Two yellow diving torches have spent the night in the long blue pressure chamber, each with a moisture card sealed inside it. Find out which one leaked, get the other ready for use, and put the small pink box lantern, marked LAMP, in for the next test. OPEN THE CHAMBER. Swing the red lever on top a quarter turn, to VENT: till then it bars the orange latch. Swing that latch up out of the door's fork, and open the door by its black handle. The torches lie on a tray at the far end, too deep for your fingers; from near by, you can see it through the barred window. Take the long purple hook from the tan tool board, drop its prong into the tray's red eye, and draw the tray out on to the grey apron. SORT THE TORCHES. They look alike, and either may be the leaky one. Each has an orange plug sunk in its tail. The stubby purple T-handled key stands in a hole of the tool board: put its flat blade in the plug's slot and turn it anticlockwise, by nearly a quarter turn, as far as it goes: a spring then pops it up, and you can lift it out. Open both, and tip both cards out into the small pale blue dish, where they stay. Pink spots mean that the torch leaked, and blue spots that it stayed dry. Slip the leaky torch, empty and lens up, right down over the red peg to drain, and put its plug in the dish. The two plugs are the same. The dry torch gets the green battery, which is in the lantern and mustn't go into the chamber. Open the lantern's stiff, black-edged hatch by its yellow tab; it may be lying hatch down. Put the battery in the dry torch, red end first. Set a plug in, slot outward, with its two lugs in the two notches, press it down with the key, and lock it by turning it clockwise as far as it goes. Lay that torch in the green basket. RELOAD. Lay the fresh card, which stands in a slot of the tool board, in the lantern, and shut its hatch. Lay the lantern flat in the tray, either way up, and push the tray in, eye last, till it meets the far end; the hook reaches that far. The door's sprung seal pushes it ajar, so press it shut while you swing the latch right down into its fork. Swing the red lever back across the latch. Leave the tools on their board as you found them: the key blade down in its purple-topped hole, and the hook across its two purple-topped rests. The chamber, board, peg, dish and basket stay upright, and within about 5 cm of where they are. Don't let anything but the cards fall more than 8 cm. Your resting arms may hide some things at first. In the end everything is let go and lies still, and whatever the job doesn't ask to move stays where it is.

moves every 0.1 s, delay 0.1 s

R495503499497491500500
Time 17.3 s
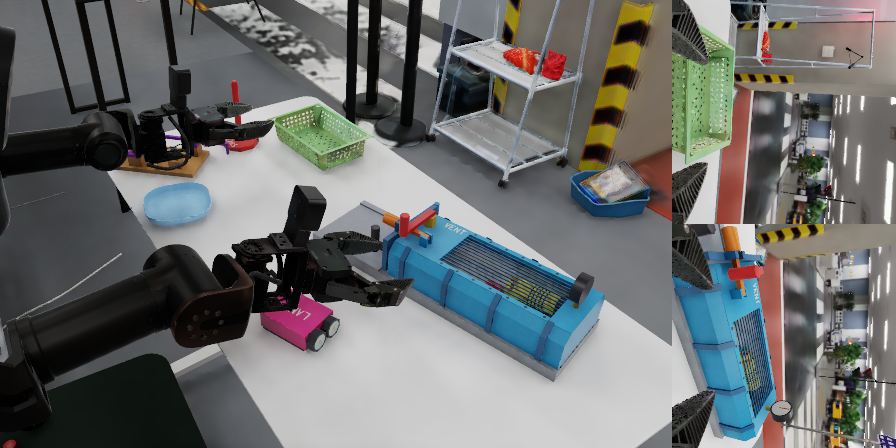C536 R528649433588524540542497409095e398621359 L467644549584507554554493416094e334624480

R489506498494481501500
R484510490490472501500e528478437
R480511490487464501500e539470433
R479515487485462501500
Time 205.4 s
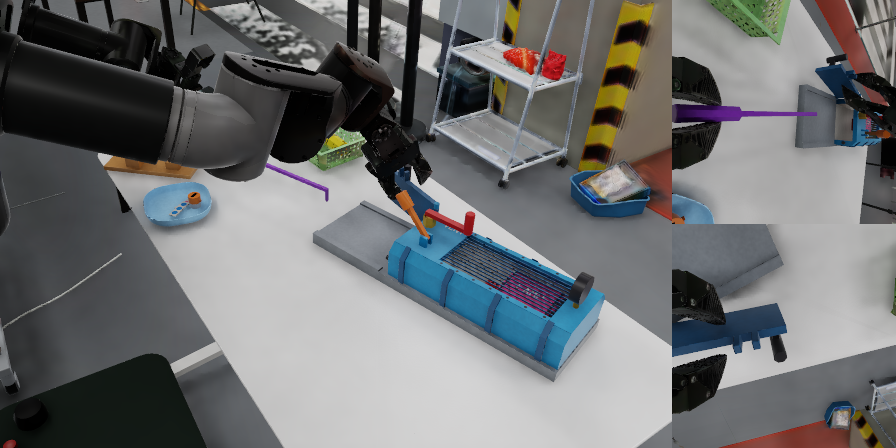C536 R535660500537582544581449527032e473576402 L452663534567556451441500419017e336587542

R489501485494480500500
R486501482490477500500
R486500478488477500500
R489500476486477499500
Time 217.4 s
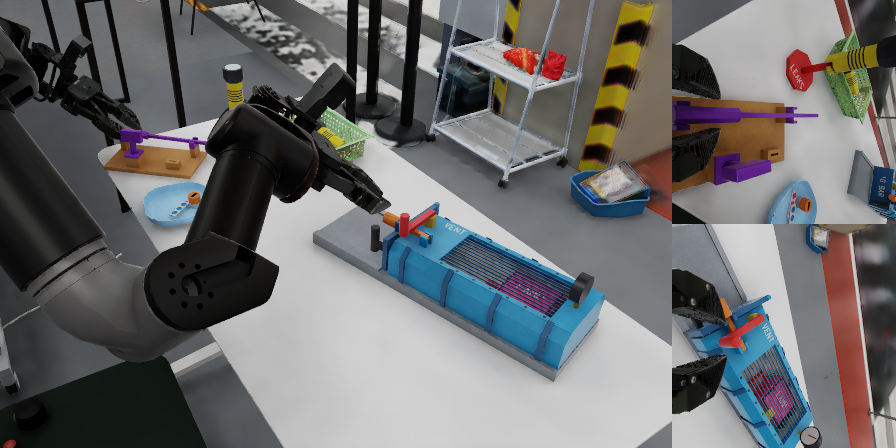C536 R517634453573565522529500404033e456602357 L385668568579559485481501402034e315560544

R499499497 L499502498
R501502497 L498502498
R501501497 L499502498
R501501497 L499501498
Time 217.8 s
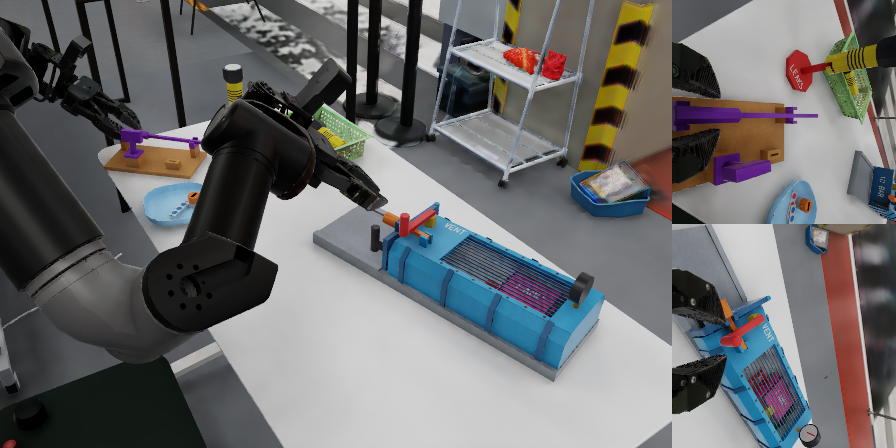C536 R517633453573564522529500404033e456601356 L385668568579559485481500402034e315560544

R501501497
R501501498
R501501498
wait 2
L500489500
L500479500
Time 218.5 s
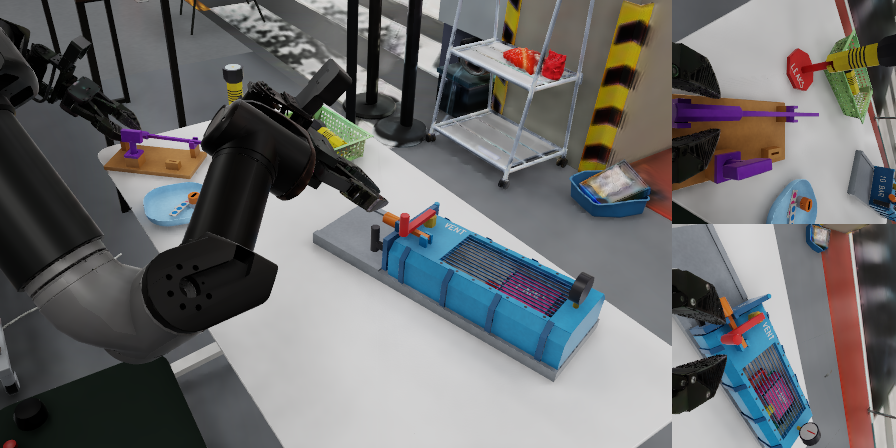C536 R517634453573564522529500404033e456601356 L385667567580559485481500402034e316556544

L499465501
L497456498
L491455495
L485460491
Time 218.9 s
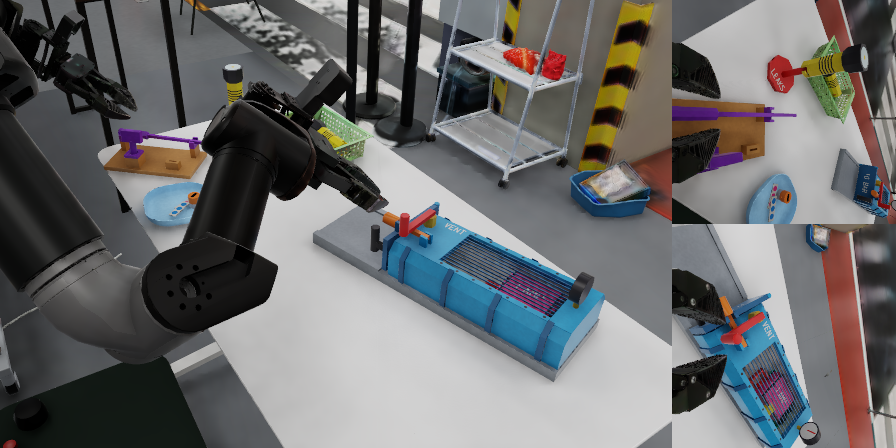C536 R517634453573564522529500404033e456601356 L385652567580558485481501402034e318544546

L485473492
L488483494
L494493497
L498498500
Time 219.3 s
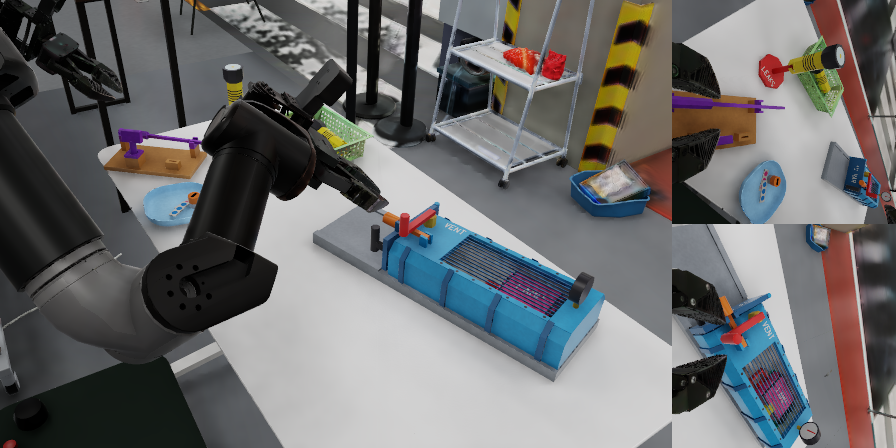C536 R517634453573564522529500404033e456601356 L380642564579559485481500402034e321533545

hold
hold
hold
hold
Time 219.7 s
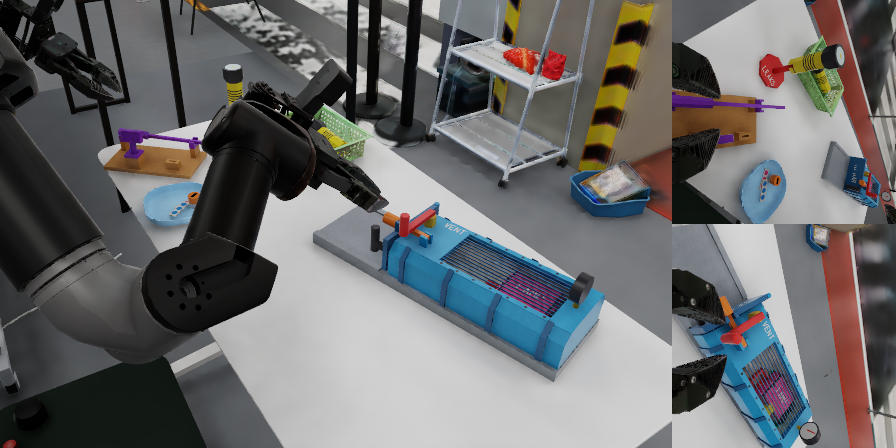C536 R517634453573564522529500404033e456601356 L380642564579559485481500402034e322533545

hold
hold
hold
hold
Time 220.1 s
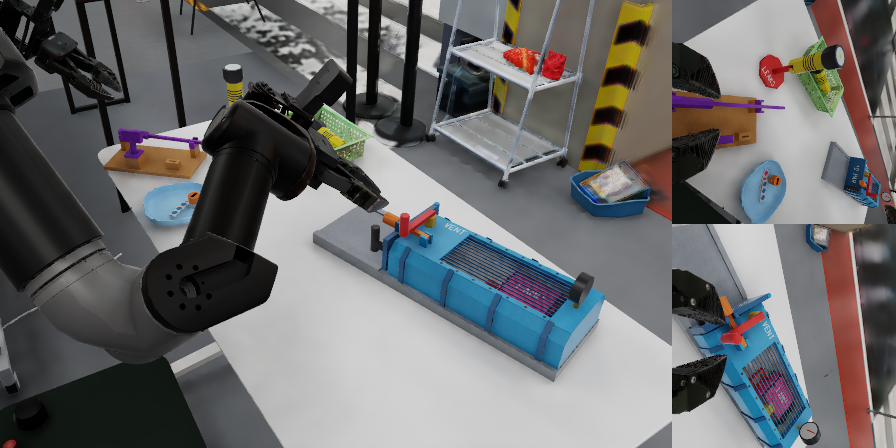C536 R517634453573564522529500404033e456601356 L380642565579559485481500402034e322533545

hold
hold
hold
hold
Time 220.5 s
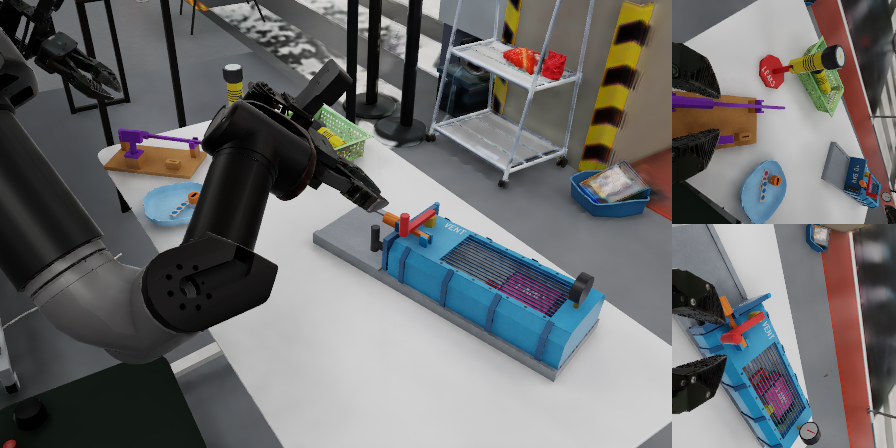C536 R517634453573564522529500404033e456601356 L380642565579559485481500402034e322533545

done
